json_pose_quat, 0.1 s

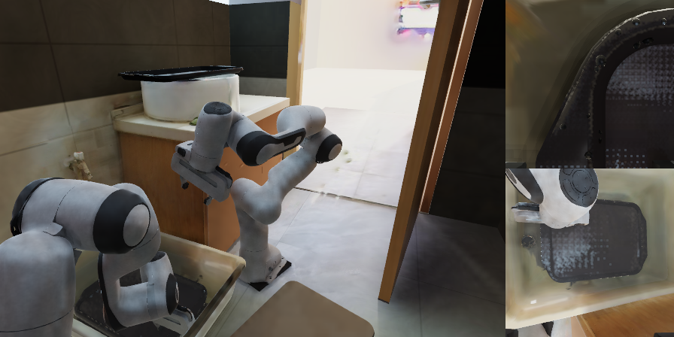R 85 -169 459, 34 -2 -94, 94 -8 34, 78. L 104 -12 37, -10 0 -99, 99 -3 -10, 71. Camera -418 477 864, 40 -83 -38, -90 -44 0
{"right": {"position": [0.085, -0.169, 0.459], "rotation": [0.126, 0.726, 0.666, 0.119], "gripper": 0.078}, "left": {"position": [0.104, -0.012, 0.037], "rotation": [0.037, -0.715, -0.697, 0.035], "gripper": 0.071}}

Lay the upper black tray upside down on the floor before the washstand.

{"left": {"position": [0.103, -0.008, 0.038], "rotation": [0.040, -0.715, -0.697, 0.035], "gripper": 0.073}}
